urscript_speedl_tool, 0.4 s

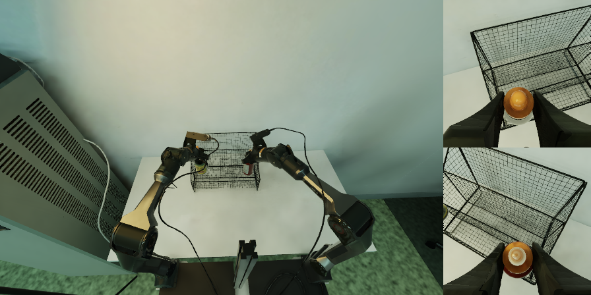R 109 641 526, -31 73 60, 89 0 46, 31. L -123 622 529, 18 72 67, 96 2 -28, 30. Camera 930, -2 75 67, 100 3 0

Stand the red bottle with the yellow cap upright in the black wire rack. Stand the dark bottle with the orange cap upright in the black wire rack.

speedl(in_tool([-0.088, -0.001, 0.096, 0.00, 0.00, 0.00]), a=5) # right
rq_move(214) # right
speedl(in_tool([-0.089, 0.000, 0.097, 0.00, -0.01, 0.00]), a=5) # left
rq_move(214) # left
